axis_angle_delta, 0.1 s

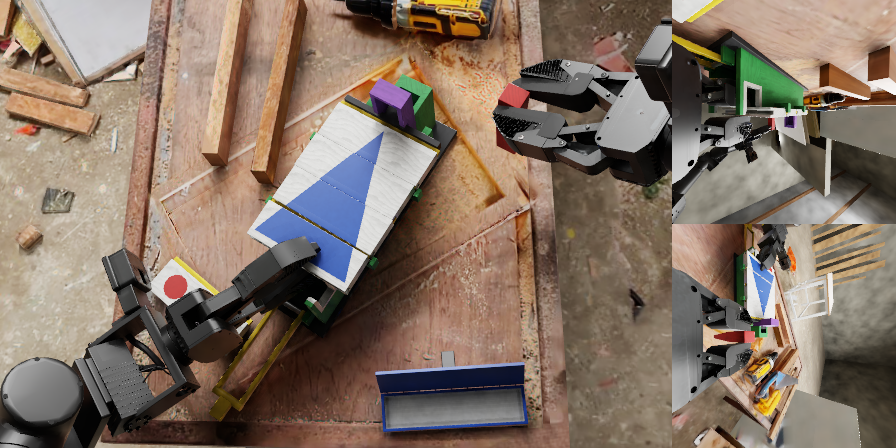R 469 -218 163, 70 57 -42, 63 -77 0, 22. L 411 30 88, 27 -96 1, 1 1 100, 15. Camera 141 -52 849, 36 5 -93, -29 -94 -17

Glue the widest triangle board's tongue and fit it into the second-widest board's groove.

right position: 0.0 0.0 0.0; rotation: -0.14 0.92 -0.37 0.1; gripper: 0.6
left position: 0.1 -0.3 -0.1; rotation: 0.35 0.73 -0.58 0.1; gripper: 0.0
